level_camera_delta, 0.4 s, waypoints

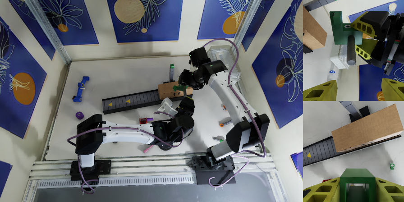R 143 692 534, -26 86 43, 94 33 -9, 32. L 132 680 415, 34 17 93, 30 -95 7, 48. Camera 941, -3 85 53, 100 3 0

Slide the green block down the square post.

R500501500500500500488 L494506499501496504501
